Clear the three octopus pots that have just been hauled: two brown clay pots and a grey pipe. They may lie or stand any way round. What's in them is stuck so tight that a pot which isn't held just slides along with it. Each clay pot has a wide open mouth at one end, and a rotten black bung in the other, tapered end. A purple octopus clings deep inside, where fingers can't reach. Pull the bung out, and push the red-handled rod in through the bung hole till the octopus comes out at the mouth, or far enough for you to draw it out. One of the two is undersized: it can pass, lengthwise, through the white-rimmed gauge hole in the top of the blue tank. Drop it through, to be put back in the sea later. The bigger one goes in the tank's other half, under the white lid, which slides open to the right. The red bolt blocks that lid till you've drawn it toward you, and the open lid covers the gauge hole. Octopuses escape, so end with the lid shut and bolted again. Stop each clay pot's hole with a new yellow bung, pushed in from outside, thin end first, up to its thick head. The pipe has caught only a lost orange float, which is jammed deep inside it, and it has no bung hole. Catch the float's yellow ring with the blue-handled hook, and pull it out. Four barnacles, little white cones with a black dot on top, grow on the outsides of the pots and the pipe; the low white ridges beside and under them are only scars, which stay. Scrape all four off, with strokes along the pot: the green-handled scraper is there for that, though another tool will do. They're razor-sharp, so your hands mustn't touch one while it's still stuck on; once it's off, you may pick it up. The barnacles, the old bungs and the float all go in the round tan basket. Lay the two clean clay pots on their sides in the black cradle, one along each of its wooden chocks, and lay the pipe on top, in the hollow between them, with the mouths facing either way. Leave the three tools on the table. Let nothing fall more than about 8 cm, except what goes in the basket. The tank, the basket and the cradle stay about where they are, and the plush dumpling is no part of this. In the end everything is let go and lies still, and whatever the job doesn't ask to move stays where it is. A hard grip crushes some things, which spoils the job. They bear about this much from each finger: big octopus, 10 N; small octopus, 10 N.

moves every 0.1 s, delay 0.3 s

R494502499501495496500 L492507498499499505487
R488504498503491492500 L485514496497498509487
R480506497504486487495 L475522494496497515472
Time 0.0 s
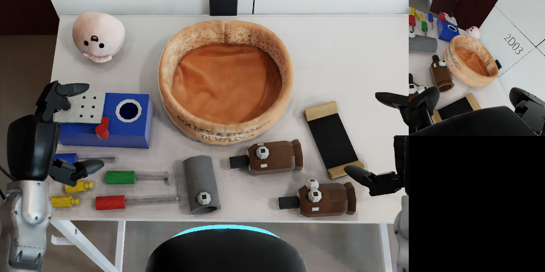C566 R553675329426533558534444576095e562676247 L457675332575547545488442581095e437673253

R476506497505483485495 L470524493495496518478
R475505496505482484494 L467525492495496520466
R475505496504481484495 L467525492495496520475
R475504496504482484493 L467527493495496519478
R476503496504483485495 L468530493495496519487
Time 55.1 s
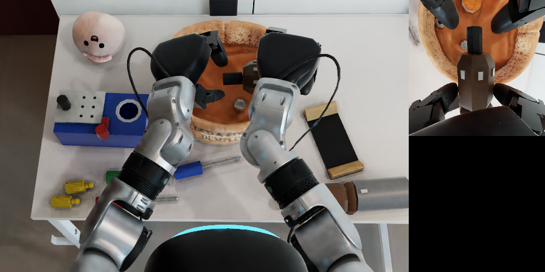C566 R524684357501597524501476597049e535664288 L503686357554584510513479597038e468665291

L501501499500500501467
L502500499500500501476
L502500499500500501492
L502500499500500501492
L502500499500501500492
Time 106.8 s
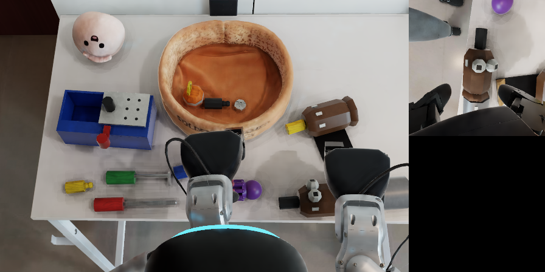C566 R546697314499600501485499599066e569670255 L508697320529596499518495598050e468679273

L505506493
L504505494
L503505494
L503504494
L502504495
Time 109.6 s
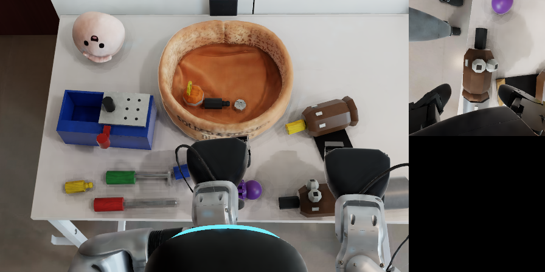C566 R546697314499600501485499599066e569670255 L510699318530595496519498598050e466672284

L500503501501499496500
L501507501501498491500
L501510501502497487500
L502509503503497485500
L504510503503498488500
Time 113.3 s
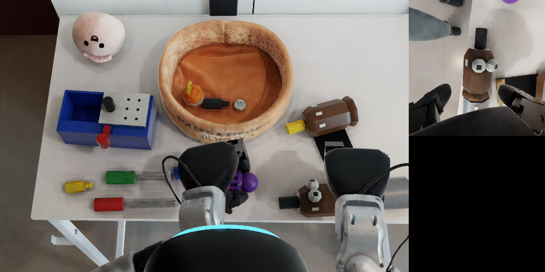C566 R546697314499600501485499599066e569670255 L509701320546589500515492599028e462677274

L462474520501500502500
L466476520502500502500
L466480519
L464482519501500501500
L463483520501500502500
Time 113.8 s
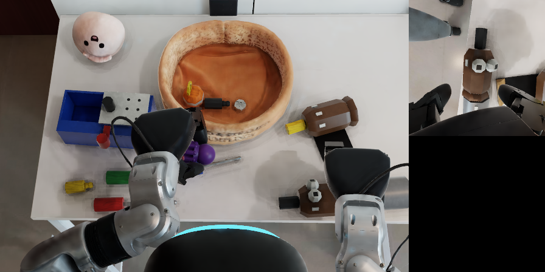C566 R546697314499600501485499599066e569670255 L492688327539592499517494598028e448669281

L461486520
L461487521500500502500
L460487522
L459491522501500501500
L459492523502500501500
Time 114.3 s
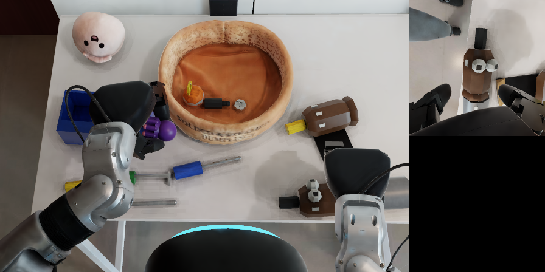C566 R546697314499600501485499599066e569670255 L478683334536593498519495598028e440663281

L459492523502499502500
L459496523
L461499521502499501500
L464501518
L470499515502499501500
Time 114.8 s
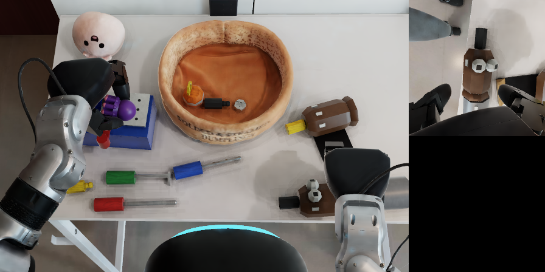C566 R546697314499600501485499599066e569670255 L463682343532595496522496598028e435658280

L475499512
L479499510503498500500
L482500508
L486499508502499500500
L488498508
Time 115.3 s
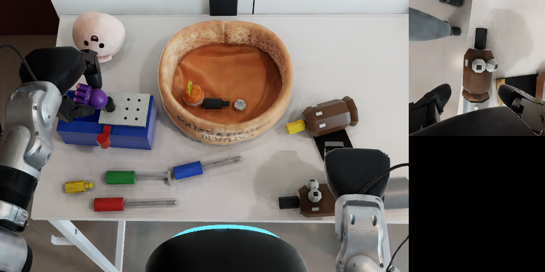C566 R546697314499600501485499599066e569670255 L451685349529596496523497597028e435655282

L489498507
L488498506502498499500
L488497506502498500500
L490496506503498500500
L492494505503498500500
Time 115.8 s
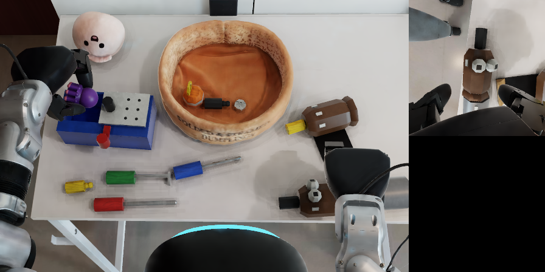C566 R546697314499600501485499599066e569670255 L448688351529596496523497597028e436654284

L494493504503498499500
L495493504
L495492504
L495492504
L496493503
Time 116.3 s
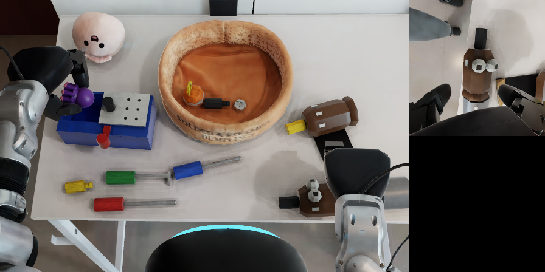C566 R546697314499600501485499599066e569670255 L446689351528596496523497597028e436654285

L497495502
L498497501
L499498500
hold
hold
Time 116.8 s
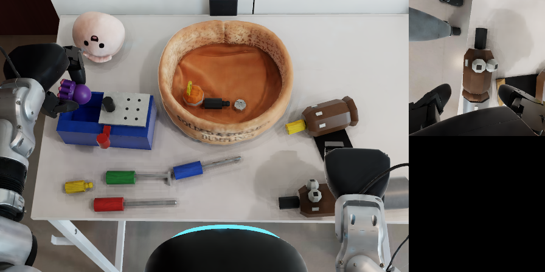C566 R546697314499600501485499599066e569670255 L445687352529596498522495597028e436654285

hold
hold
R501507500504499502495 L500506498500496498500
R503513501508498504495 L500512497501491496500
R502517502508499505500 L500515498501490496500
R500516504506499504500 L502514499501492496500
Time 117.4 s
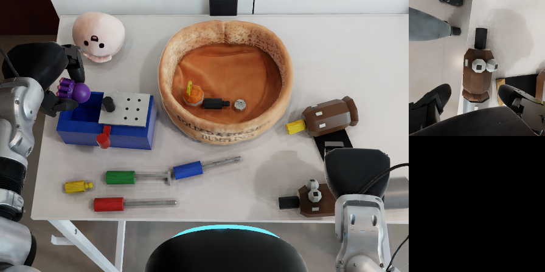C566 R546697314499600501485498599066e569670255 L445687352529596499521495598028e436654284

R499517503503499502500 L502514500501496498500
R500519501 L502515500
R500514501 L501511500
R499508500 L501508499
R499503499500500501460 L501504499499501501527
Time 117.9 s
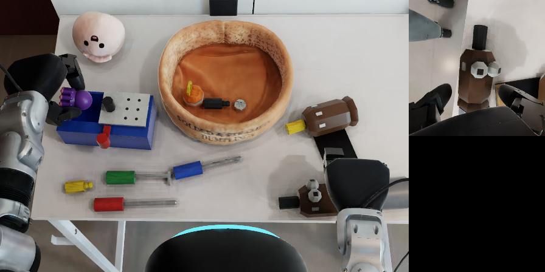C566 R546704314494599510484489598065e568672250 L445692352534594504510492599028e437657283

R498501499500500501460 L502503499499501501527
R498501499499500501460 L502503499499501501521
R498501499499500501460 L502503499499501500514
R498501499499500501460 L501502499500501501510
R498501499500500501460 L501502499500501501507
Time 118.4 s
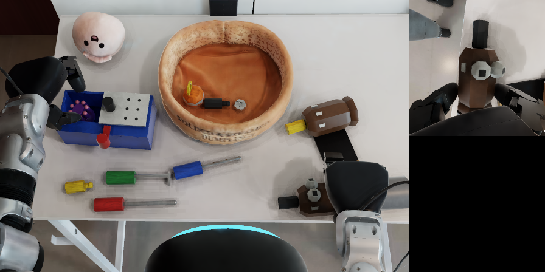C566 R547706315494599510484489598048e567672250 L444694352534594504509492599039e437658283

R498501499 L501501500500501501506
R498501499 L500501500500500500505
L500501499500500500505
L500500500500500500505
L500500500500500500505
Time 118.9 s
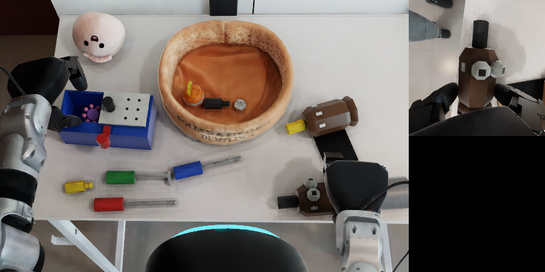C566 R546706315494599510485489598048e567672250 L445694351533594504510492599046e437658283

hold
hold
R501487498 L500487500500500500495
R501474497 L501475500500501501495
R499462506501501499490 L510471500499503504493
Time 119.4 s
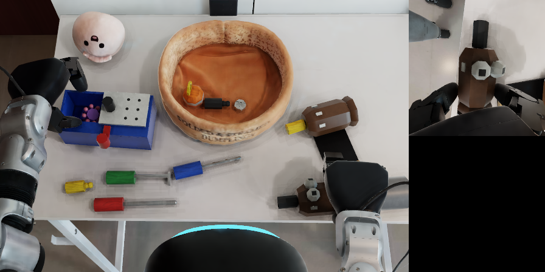C566 R546706315494599511485488598048e567672250 L445695351533594504510493599047e437658283

R497455518504503498490 L518474500499504507493
R496457522504503498490 L522478500499505508493
R493466525503503498490 L525488499499505509493
R490473530502503498490 L529497499498504509493
R488477536502504498490 L532504498498504509493
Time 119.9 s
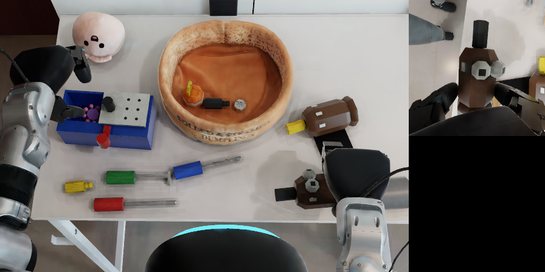C566 R544696316493599507485492598048e568671255 L449686351529596501515494599042e436656283

R494485526501504498490 L524503499499503507493
R494488527502504498490 L516506499500502505493
R491488532502504498490 L512508500500502504493
R486486540503504498490 L514511500500502504493
R493490530502503498490 L509508501500501503493
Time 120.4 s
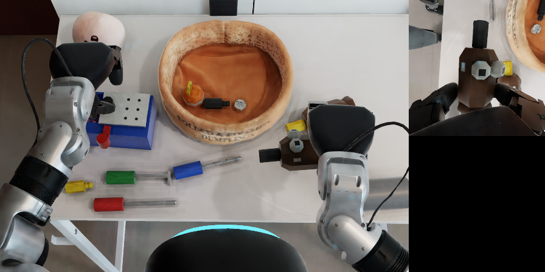C566 R538687327494600507486492599048e563670270 L461685350518598498522498598033e439656286

R493493530502503498490 L504503501500500502493
R490493534503503499490 L500499502501500501493
R486491538503503500490 L500498502501500501493
R491493533503503499490 L500498502501500501493
R495494528503503499490 L500498501501500501493
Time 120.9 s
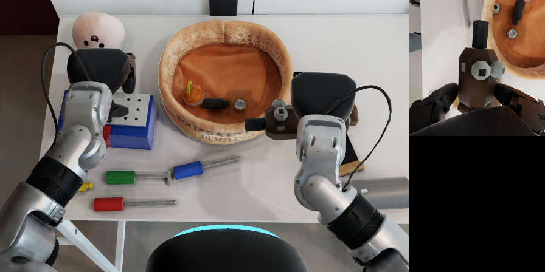C566 R532684340495600507489492599048e556667280 L465689350514599496524500597023e442658287

R497494524503503500490 L501499501500500500493
R497493521503502500490 L501499500500500500494
R497492518503502500490 L501500500500500500495
R498491516504501500490 L500500500500500500495
R498491514504501500490
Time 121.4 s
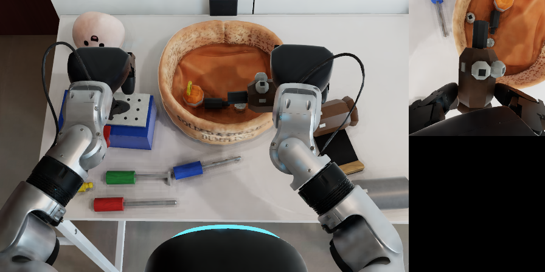C566 R527685350495600507491493599048e546664288 L465689350513599497524499597014e442658287

R498490514504501500490
R497489514504501500490
R497489515504501500490
R498489512504501500490
R499489509504501500490
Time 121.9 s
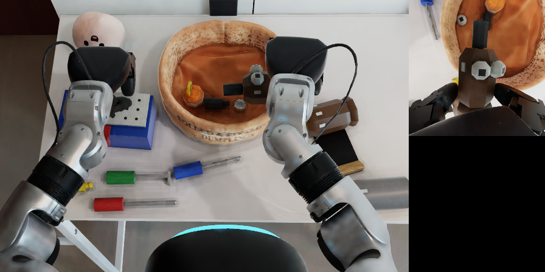C566 R525686354495600507491493599048e543662290 L465689350513599497524499597005e442657287

R501488507504501500490
R500487507504500500490
R500487507504500500490
R500487507504500500490
R501490505503500500490
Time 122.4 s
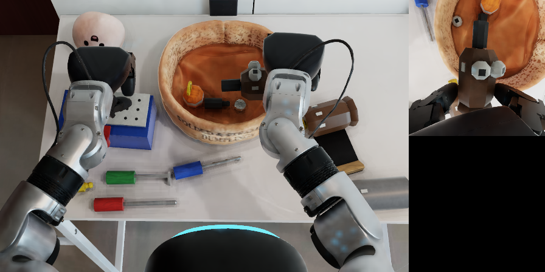C566 R525687356495600507492493599048e541661291 L465689350513599497524499597005e442657287

R501494503
R501497502
R499498501
hold
hold
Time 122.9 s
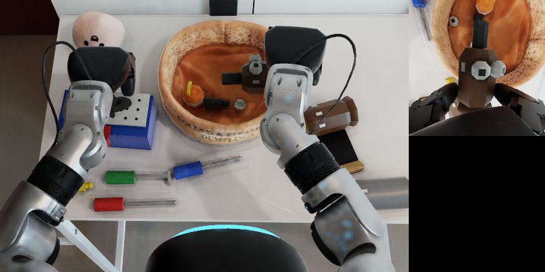C566 R525684357495599509492490599048e541660292 L465689350513599497524499597005e442658287

hold
L498506500
L497512500
L496516500
L497517499
L487511500
L478506500
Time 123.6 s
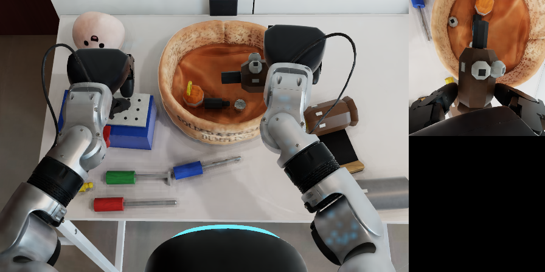C566 R525684358495599510492490599048e541660292 L464691351513599498523499597005e442658287

L471502501
L471501501
L478502501
L482501500
L483500501
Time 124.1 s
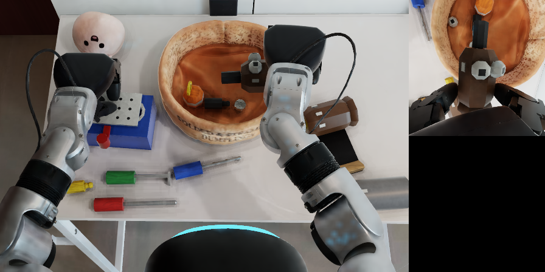C566 R525684358495599510492490599048e541660292 L457694351512599498524499597005e440658286

L481499501
L482499501
L485499501
L486498501
L486498501
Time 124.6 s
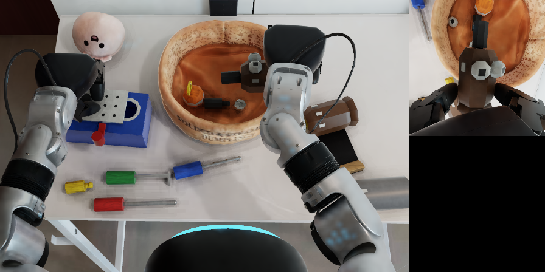C566 R525684358495599510492490599048e541660292 L451695352513599497526500597005e439656286

L485498500
L485499500
L488499500
L491499500
L493498500
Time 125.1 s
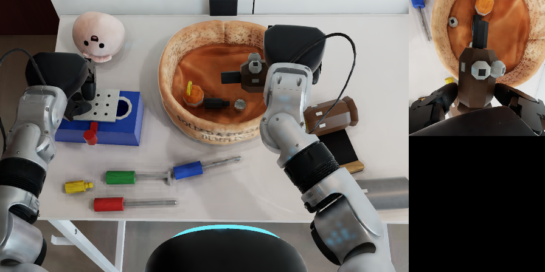C566 R525684358495599510492490599048e541660292 L447695352513599497526499597005e438655286

L493498500
L494499500
L497499500
hold
hold
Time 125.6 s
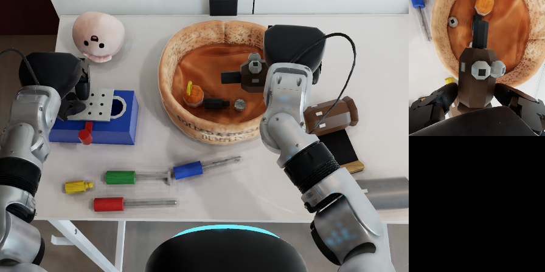C566 R525684358495599510492490599048e541660292 L445694352513599497525499597005e438655286

hold
hold
L503490500
L506480500
L505474500502500499500
L503473500504500498500
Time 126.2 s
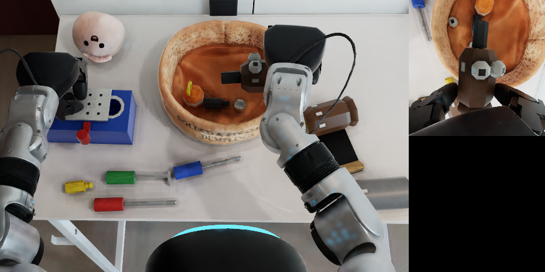C566 R525684358495599510492490599048e541660292 L444694352513599497524499597005e438654286

L492483499505500498500
L482494497505499498500
L479500497505499498500
L483501499504500498500
L487501499503500499500
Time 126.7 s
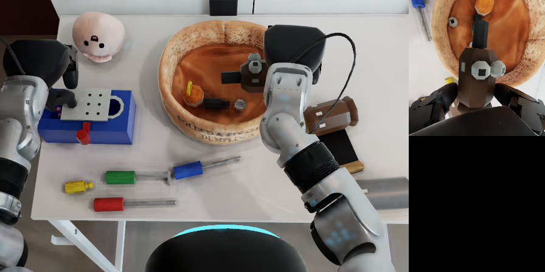C566 R525684358495599510492490599048e541660292 L442685352512599502522496598005e434652284

L488502499
L490501499502500499500
L492502499
L494501500503500498500
L494502499
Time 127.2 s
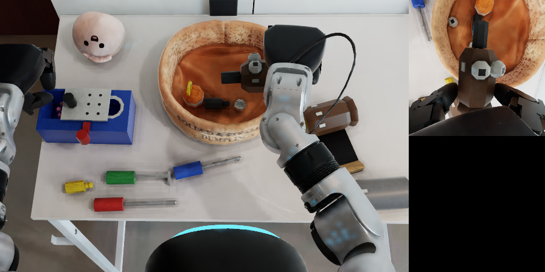C566 R525684358495599510492490599048e541660292 L434685351512599507520491598005e432651282

L494501499
L494502499
L497502499
hold
L503501500
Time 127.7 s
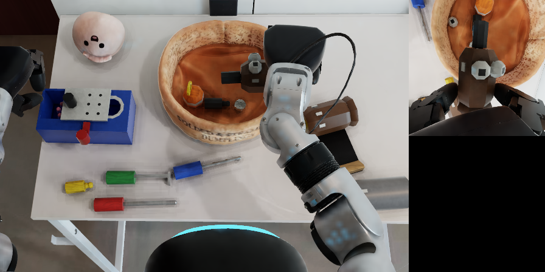C566 R525684358495599510492490599048e541660292 L430685351513599509519489598005e432651281

L503501500
L503501500
L503501500
L502501500
L502501500
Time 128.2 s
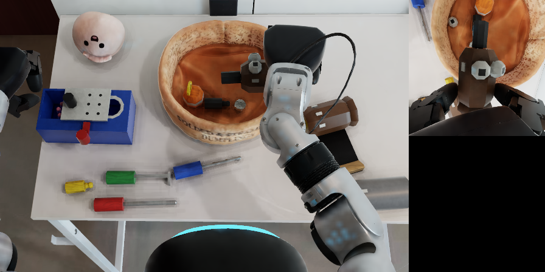C566 R525684358495599510492490599048e541660292 L429685351513599509519489598005e432651282

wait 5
L509509504
L519518509
L516525507
L507524504500499503500
L508514501501499503500
L515507500
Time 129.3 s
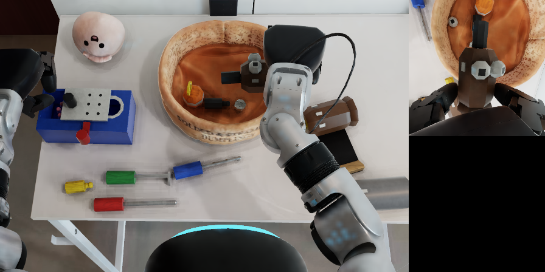C566 R525684358495599510492490599048e541660292 L435689353517598509520488597005e434653283

L521501500
L524500500
L523499499
L520499498
L518500497
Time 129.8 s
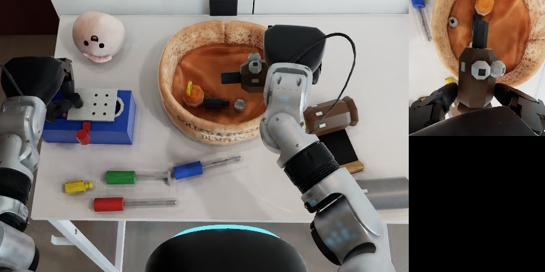C566 R525684358495599510492490599048e541660292 L440694353516598510518487598005e436656283

L519500497
L521500497500503501500
L521501497499503502500
L515501498
L510501499
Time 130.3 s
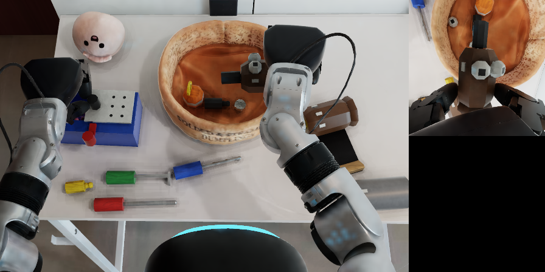C566 R525684358495599510492490599048e541660292 L447694352515598511516487598005e437658282

L502491499
L498481499
L488478499
L480479499
L478484498
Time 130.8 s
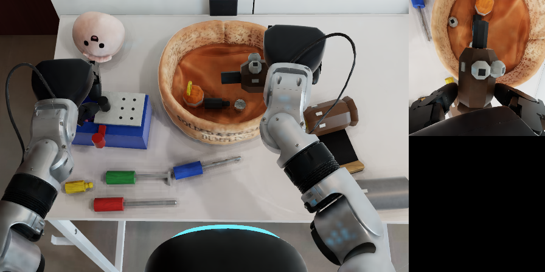C566 R525684358495599510492490599048e541660292 L451693351514599509518489598005e437659282

L484490499
L486495498
L486497498
L486497498
L488497499
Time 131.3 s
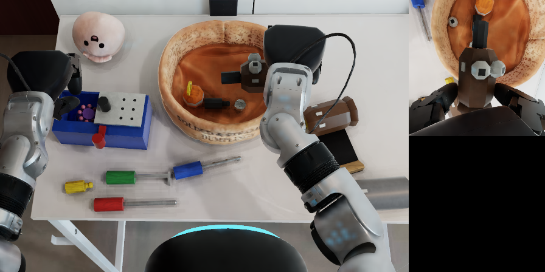C566 R525684358495599510492490599048e541660292 L444687350514599509519488597005e433655280

L488497499
L488497499
L488497499
L490497499
L493498499
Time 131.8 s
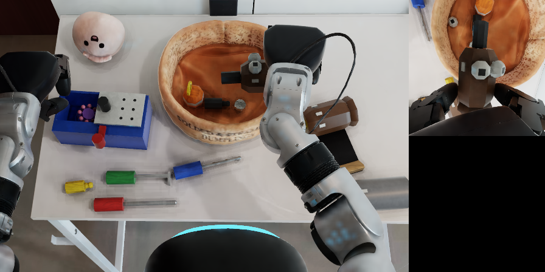C566 R525684358495599510492490599048e541660292 L440686350514599509520488597005e432654279

L495498500
L496498500
L496498500
L497498500
L497498500
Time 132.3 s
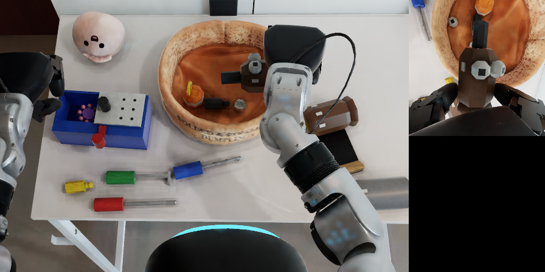C566 R525684358495599510492490599048e541660292 L438686349514599509520488597004e431653279

L498498500
L499499501
hold
hold
hold
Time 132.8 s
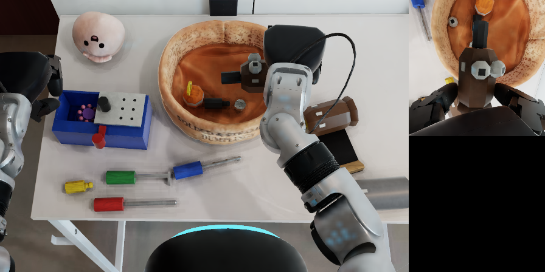C566 R525684358495599510492490599048e541660292 L437685349514599509520488597004e431653279

hold
L503510502499502500500
L506519504497503500500
L505520503496503500500
L504519502496503501500
L503517501497503501500
